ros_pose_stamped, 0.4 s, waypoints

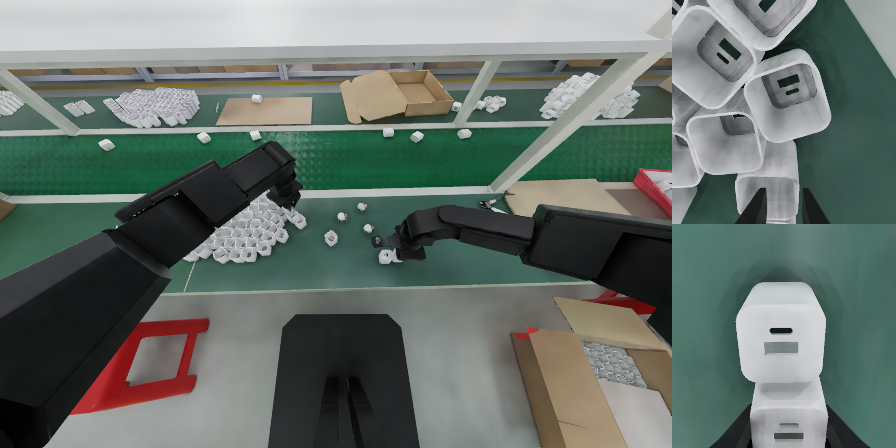R 433 -177 44, 1 0 -100, 100 0 1, 33. L 602 185 61, 0 1 -100, 78 -62 0, 18. Base. Camera 216 24 602, 50 0 -86, 0 -100 -1
right_pose: {position: {x: 0.4328, y: -0.1773, z: 0.0436}, orientation: {x: 0.706, y: 0.708, z: 0.001, w: 0.003}}
right_gripper: {position: 0.0326}
left_pose: {position: {x: 0.6020, y: 0.1852, z: 0.0610}, orientation: {x: -0.901, y: -0.435, z: -0.004, w: 0.004}}
left_gripper: {position: 0.0179}
base: {forward: 0.0000, left: 0.0000, turn_left: 0.000}

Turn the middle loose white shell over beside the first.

right_pose: {position: {x: 0.4310, y: -0.1763, z: 0.0397}, orientation: {x: 0.706, y: 0.708, z: -0.001, w: 0.003}}
right_gripper: {position: 0.0269}
left_pose: {position: {x: 0.5994, y: 0.1775, z: 0.0599}, orientation: {x: -0.902, y: -0.432, z: 0.001, w: -0.002}}
left_gripper: {position: 0.0170}
